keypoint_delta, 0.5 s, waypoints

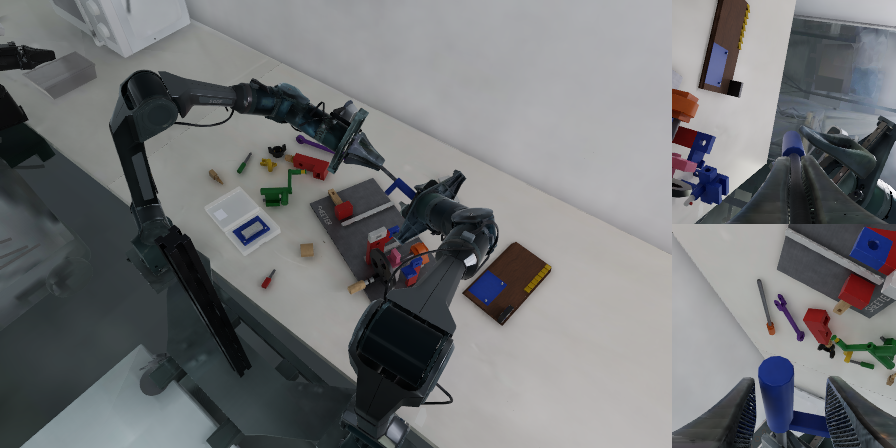R 149 673 542, -25 60 76, -69 44 -58, 38. L 80 652 624, 84 33 -42, 37 -93 1, 8. Camera 907, 0 81 58, 100 0 0

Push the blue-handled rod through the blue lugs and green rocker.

R495505517507495504501502500 L500500500497507500503493500
